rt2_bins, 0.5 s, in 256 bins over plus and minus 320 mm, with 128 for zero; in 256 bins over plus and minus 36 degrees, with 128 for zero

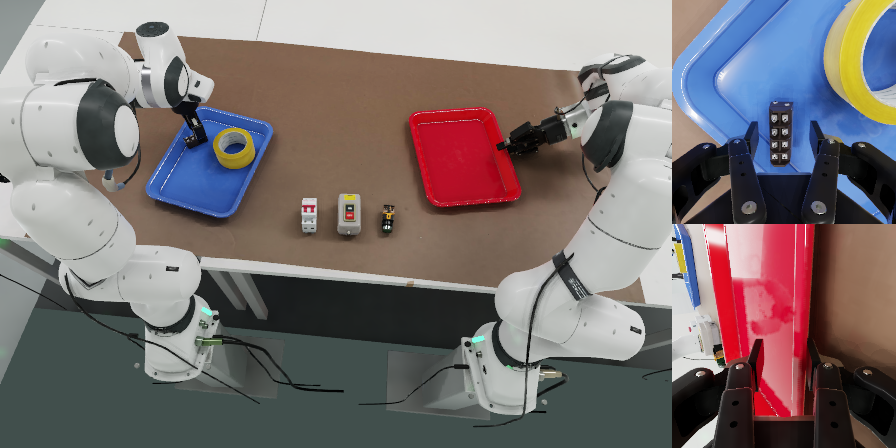R 540 -419 34, -17 83 -53, 11 -52 -85, 35. L 493 465 47, 0 1 -100, -79 -61 0, 52. Camera -235 9 988, 45 3 -89, 10 -100 2

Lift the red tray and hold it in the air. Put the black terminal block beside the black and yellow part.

0 128 128 128 128 128 128 255 128 128 127 127 128 128 222
